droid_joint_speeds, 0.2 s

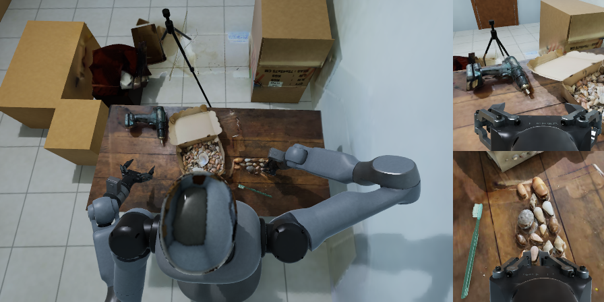R joints -133 -27 59 113 52 -21 -18, 333 -223 23, 7 33 -94, 97 -24 -1, 14. L joints 108 -80 -73 -135 -13 34 43, 307 340 156, 79 -19 -58, -25 -97 -3, 103. Camera -8 -49 1211, 34 1 -94, 4 -100 0

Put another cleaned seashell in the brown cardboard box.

[0.66, 0.22, -0.01, 0.30, -0.06, -0.25, -0.50, 1.00, 0.00, 0.00, 0.00, 0.00, 0.00, 0.00, 0.00, 0.00]
